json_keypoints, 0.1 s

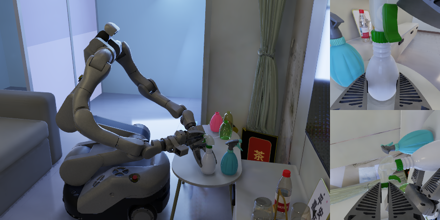R 511 -221 208, 84 54 -1, -13 18 -98, 18. L 552 -247 51, 32 -82 -48, -93 -37 1, 79. Base. Camera 355 -1734 901, -2 94 -34, 100 3 0
{"right": {"points": [410.7, -286.5, 209.2, 513.8, -224.6, 226.1, 508.9, -217.9, 189.3]}, "left": {"points": [513.1, -148.9, 108.4, 505.5, -265.4, 51.6, 597.6, -228.7, 50.8]}, "base": [0.0, 0.0, 0.000]}

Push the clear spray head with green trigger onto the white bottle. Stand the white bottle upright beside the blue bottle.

{"right": {"points": [410.8, -286.4, 209.4, 515.4, -226.4, 236.7, 507.8, -216.0, 179.3]}, "left": {"points": [513.1, -148.9, 108.4, 514.6, -261.8, 51.6, 588.6, -232.4, 50.9]}}
